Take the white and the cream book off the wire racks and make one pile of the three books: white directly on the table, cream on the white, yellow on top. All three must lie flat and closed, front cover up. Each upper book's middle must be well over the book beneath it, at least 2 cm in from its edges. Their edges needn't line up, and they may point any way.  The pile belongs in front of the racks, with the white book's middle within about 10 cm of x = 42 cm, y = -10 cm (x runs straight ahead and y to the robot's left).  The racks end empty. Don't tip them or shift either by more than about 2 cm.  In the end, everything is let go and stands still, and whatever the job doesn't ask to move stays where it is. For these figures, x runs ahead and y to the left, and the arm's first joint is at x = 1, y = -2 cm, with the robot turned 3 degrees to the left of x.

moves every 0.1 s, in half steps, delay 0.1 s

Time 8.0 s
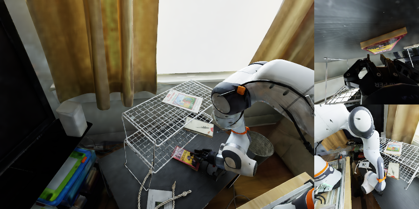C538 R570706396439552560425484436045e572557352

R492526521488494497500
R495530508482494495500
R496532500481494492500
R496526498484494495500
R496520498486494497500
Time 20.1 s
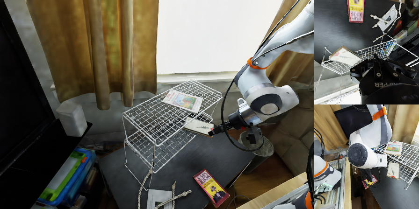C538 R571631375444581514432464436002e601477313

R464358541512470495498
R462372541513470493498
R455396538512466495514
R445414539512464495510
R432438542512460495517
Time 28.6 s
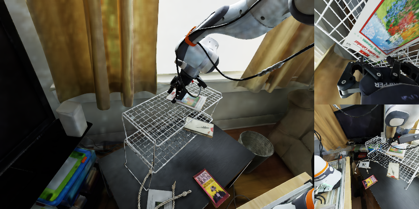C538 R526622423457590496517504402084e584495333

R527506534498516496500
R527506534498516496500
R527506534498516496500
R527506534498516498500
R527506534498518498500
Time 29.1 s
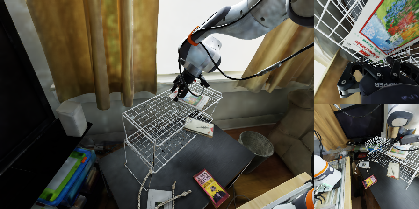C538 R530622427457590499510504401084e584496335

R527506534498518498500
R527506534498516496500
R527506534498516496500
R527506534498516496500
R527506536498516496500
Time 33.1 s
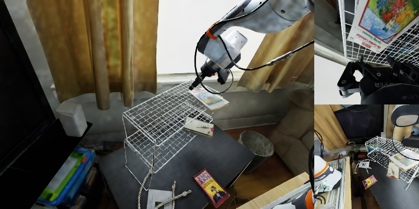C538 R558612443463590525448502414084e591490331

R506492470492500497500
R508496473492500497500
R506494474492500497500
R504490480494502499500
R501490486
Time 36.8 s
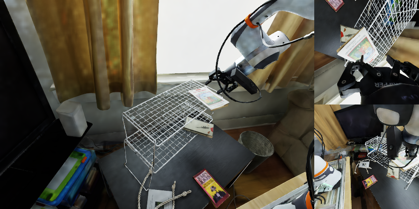C538 R578603421451583527416446512084e602477314

R539498461511538531493
R543502461515538531491
R543502461519536532500
R541502461521536534494
R541500463521536534500
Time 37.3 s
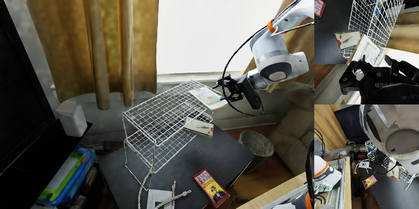C538 R584606415443570544435429529073e606475310

R543498463523536534494
R543498465523536532500
R534494475518526522500
R532494477516526519500
R530492482517524517500
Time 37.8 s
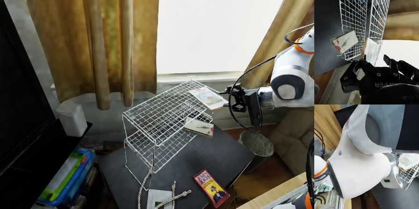C538 R590608408442552563460415533067e609475310

R529494484517524517500
R529496486513518511500
R529498490511518509494
R529500492511518509494
R527502492511518509495
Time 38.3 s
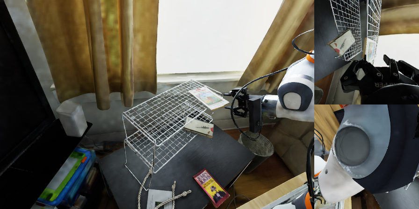C538 R592607405444542571473409532060e610475310

R529506490511518509500
R531508491509518507500
R531508493508516505500
R526506498506512501500
R522504502506510499500
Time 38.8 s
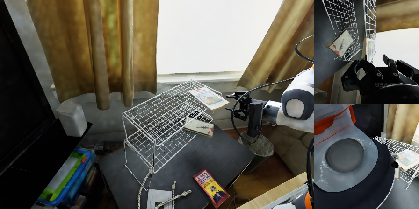C538 R594608403446535576482407531060e611475311

R520502504506508497500
R520502504506506495500
R520504504504506494500
R516504503504504496500
R510502501
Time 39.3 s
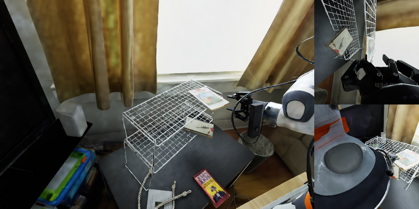C538 R596608403448534578482406529060e611476312

R504502500
hold
hold
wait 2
R496520504511504507500
R494540505525510516500
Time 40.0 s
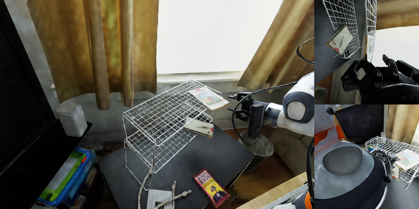C538 R597608403449533580482406528060e611477314

R494562505533512519500
R496584504533512519500
R491580515523508514495
R486568529515506509495
R478544546507500507491
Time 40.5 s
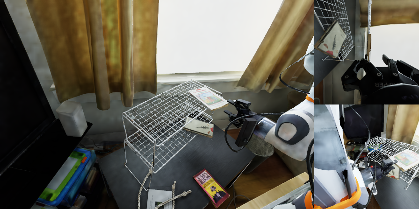C538 R596616404454509588495400508055e608490334

R471522556504498504495
R471508560502498502491
R469502558500498502495
R477506540496498502460
R482512527494496501460e504502502
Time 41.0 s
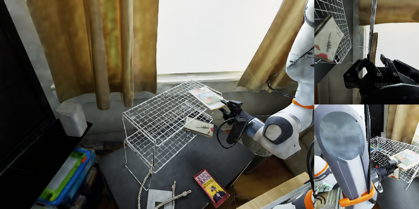C538 R592618413455505589496400503044e607496341

R487514515494498501460e506502501
R491514509494498501467
R493512507494498501476
R493510507494498501487
R493508507494498501488
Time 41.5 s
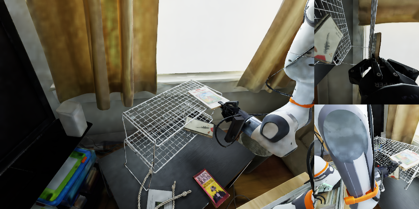C538 R591618414455506589496400504012e607496341

R494506505496498502488
R496504502496498502488
hold
hold
hold
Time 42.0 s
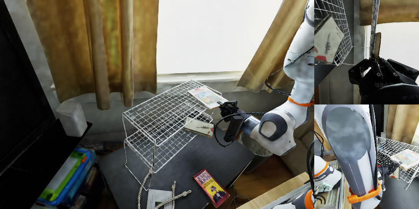C538 R591619415454507589496400506012e607496341

hold
R498482498504496502490
R498466498508494505490
R500450498512494505490
R502434500515494507490
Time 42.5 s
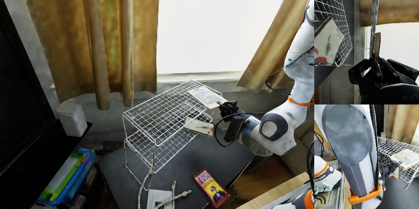C538 R590619414452507588497400507012e608496341

R504436500513496507490
R504446500512498505490
R504458496510500505490
R502466494510500505490
R503470492508500505490
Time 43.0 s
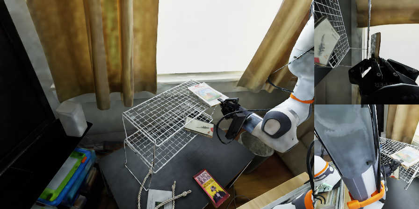C538 R590615415450504587498400504012e609494339

R503470492508500503490
R503474492508500503490
R502480494
R500486496
R498494498
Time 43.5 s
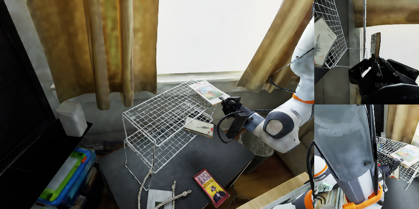C538 R591611415450500587501400500012e609494339

hold
hold
R498502500
R498504500
R498504500
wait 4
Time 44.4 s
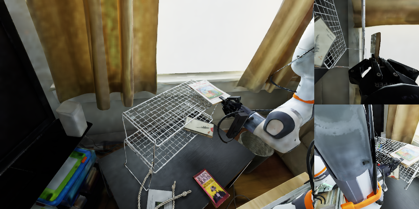C538 R590611414450500587500400500012e609493338

hold
R484502475500492500490
R466500449502482502490
R456498430504476504490
R452498422504474504490
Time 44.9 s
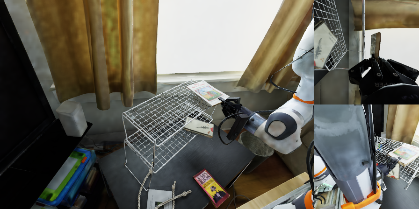C538 R587610410445499584500400499012e609493338

R451500420504472504490
R450500422504472504490
R455500420504470504490
R457500418504470504490
R464502427504472502490
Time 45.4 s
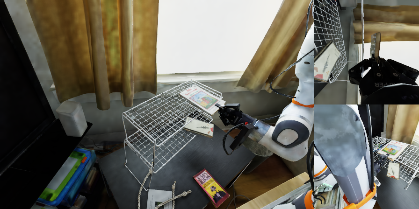C538 R577609394430496571504400497012e609494339

R470502423504470502490
R475502418502466500490
R484502432502470500490e511508509
R494502429500468498490e516504505
R500500424500464498490
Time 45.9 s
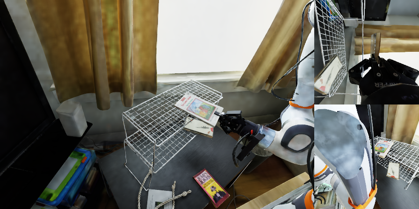C538 R571609378416494554505400497012e610496341

R507500444500472498490
R517500443500468496490
R523502438499462494490
R522502452499468494490
R526506448499466492490
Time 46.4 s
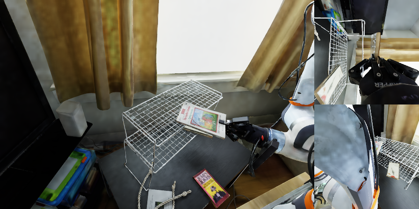C538 R573608362406496533504400498012e612495340

R525506438499460490490
R520508452499466490490
R524518454499466488490
R526528450499462486490
R534552453500460482490
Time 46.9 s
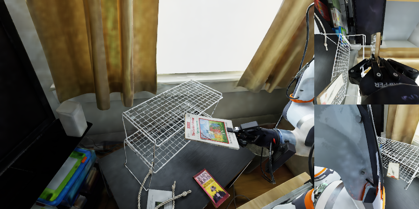C538 R576608350401499512501400500012e613495340

R539574463500460480490e503536530
R542594483500468480490e504554547
R542606498500474482490
R538608507499480484490
R537612515499484486490
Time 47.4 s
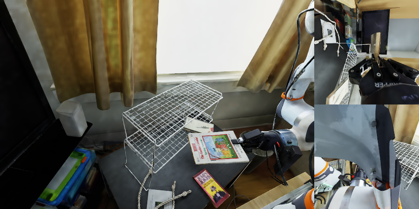C538 R582620345401511493489401499012e612501345

R536612521499486486490
R536614529499488486490
R528590526501492490490
R525588534501498492490e525564534
R525592542501502492490
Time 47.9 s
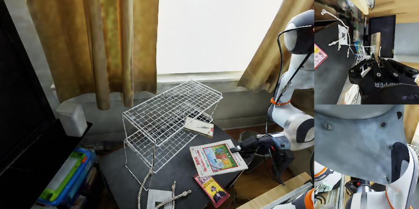C538 R587634347403518486482402498012e612511352

R528600553501504490490
R522582546501504492490
R520582552501506492490
R517586558499508492490
R518594568499512492490
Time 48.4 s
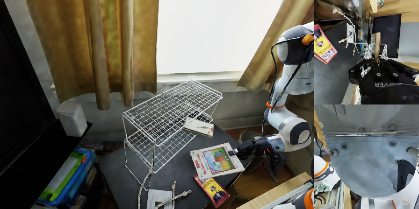C538 R591647353404523487477403496012e614520356

R515580557497510494490
R515582559497512494490
R517586564497514494490
R520592574497516492490e541566513
R515576561495512494490e539554509
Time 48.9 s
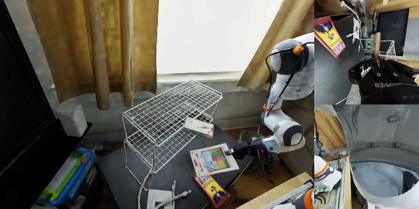C538 R595660362404528492472404496012e617530359

R519576566494514496490
R522576572494516496490
R525584580496518496490
R517568562496514498490
R519568564496516500490
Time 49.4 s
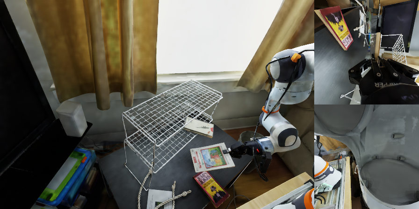C538 R599669371405531497469405497012e621537360

R524570570494516499490
R529574581494518498490
R535574587496520500490
R539574590496522500490
R539570588496522502490
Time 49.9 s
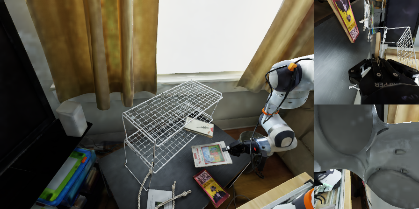C538 R605678381406533503467406500012e626546361

R541572588496522502490
R539572586496520504490
R528564573496518504490e550572482
R521564562496516504490e548572480
R515562555496514504490
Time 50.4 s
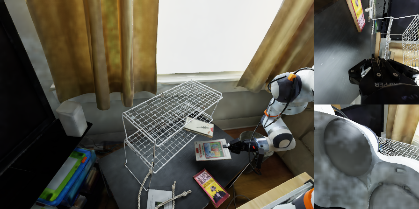C538 R613687393407534511466406502012e632556359

R512554545496512504490
R505552537496510504490
R500550528496508504490
R496548524496508504490
R494540522496508504490
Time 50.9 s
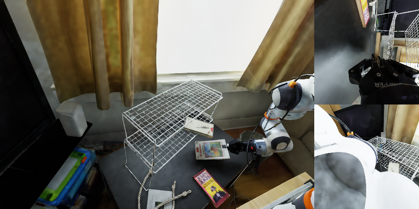C538 R616694398407534514467406503012e636564357

R494538522498508504490e528536482
R496536520498510504490e528534482
R497534518498508504490
R499534514496508504490
R497532512496506502490
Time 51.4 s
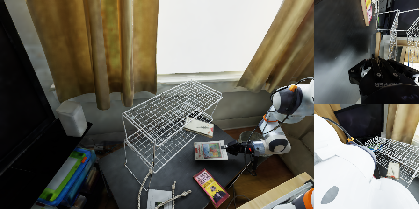C538 R616698399407533515467406503012e638568356

R493526511496506502490
R491522513496504502490
R493516513496504504490e517518489
R493516513496506504490e517516489
R495514512494506503490
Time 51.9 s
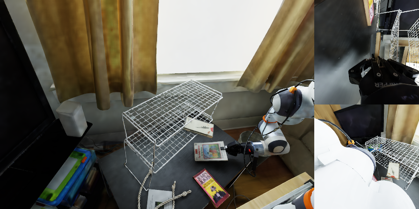C538 R616700399407533515467406503012e639570355

R495514510494506503490
R495512508496504502490
R498510506
R498506504
hold
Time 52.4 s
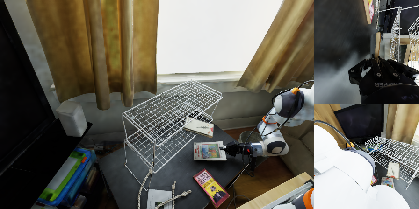C538 R615701400407533517468405506012e640571354

hold
hold
hold
hold
R500500498500500500533
R500500498500500500533
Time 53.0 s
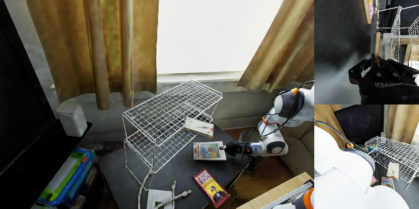C538 R615701400407532517468405506013e641572354

R500500498500500500533
R500500498500500500522
R500500498500500500513
hold
hold
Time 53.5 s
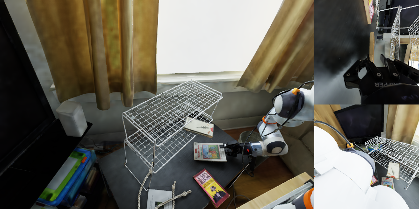C538 R615701400407532517468405506045e640572354

hold
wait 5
R490508499497500484519
R482516502495500469519
R480516502493500461530
R478506504493500461520
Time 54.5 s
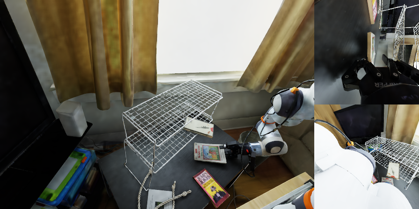C538 R615705400410540516461408508062e639570355

R496496500497500470513
R516494495498502478500
R537492489501504486500e506464504
R549490488501506492500e524476496
R549472490502506496500
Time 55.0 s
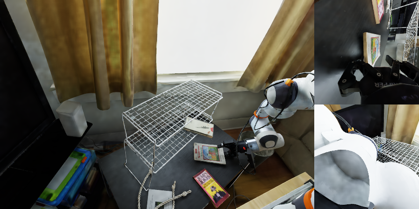C538 R615707400416554513447416510080e632563359

R543456490
R527424492
R509398493
R487370489
R471348484
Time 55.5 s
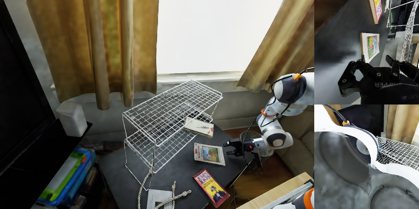C538 R622700400418555515447416512080e635555358

R455338480504496502500
R446332479504498504500
R437334489505502512490e482350474
R430340496506504519490e493368467
R425346510508510527482
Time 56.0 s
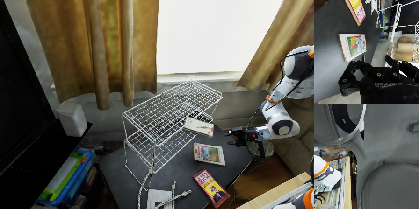C538 R614675401416552516450414511074e631534358

R422350520507512533491
R446390518506512525493
R471430512505510516500
R489460507503510508500
R496474506501508506500
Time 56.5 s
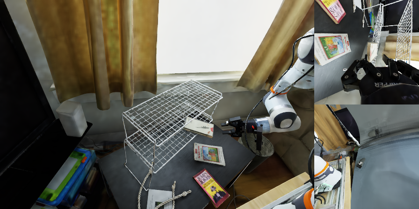C538 R604657403410539519462408509060e631521354

R498478506502508504500
R497478508502506504500
R497480508502506502500
R499486506
R500492502
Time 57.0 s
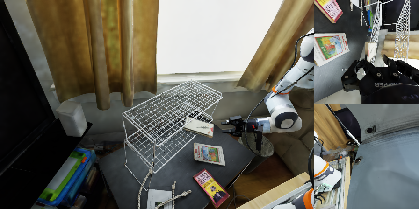C538 R603654404410538522464407510060e631520353

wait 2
R500504500
R500504500
R500504500
R502504500
R502504500
R502504500
R502504500
R502504500
R502504500e473510512
R502504500e446518520
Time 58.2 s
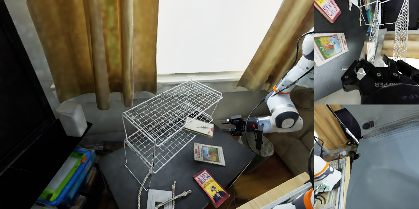C538 R603653404410538523464407510060e629519354

R500504498e419526527
R494506496e403534532
R490508495e399542530
R494508498e401548526
R500506498
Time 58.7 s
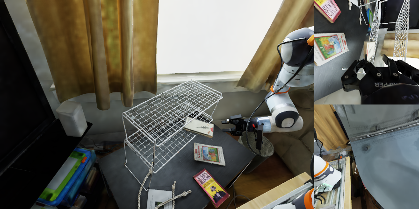C538 R603654404410538523463408511060e618522357

R506502501
R510496505
R511490509
R507490511
R501494510
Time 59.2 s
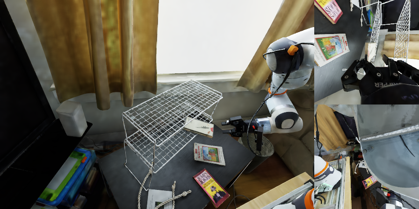C538 R604655403410538523463408510060e611526358

R496498506
R494500501
R494502499
R496502500
R496502500
R496502500
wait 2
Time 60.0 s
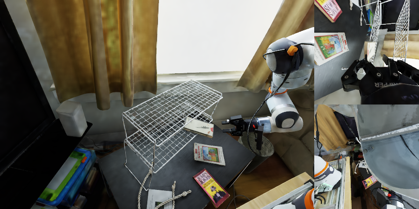C538 R603654404410538523463407509060e611527359

R496518504503504514500
R492538505508508529500
R491554507511510539500
R498568506514512543500
R495564508515512539500
